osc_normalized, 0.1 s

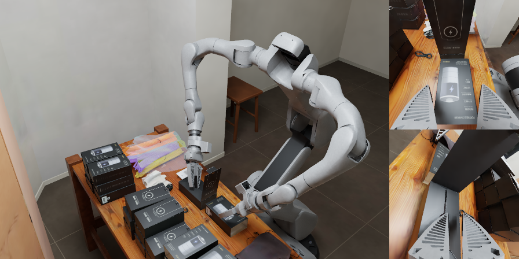R 399 -129 80, 46 64 -62, 79 4 62, 30. L 363 110 96, 2 -66 -75, -100 -4 0, 113. Base. Head 0 49. Camera 1180 1017 1353, -47 -68 -56, -83 56 0

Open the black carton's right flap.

[0.003, 0.000, 0.009, 0.000, 0.000, 0.000, 0.50, 0.000, 0.000, 0.000, 0.000, 0.000, 0.000, -0.91, 0.000, 0.000, 0.000, 0.000, 0.000]
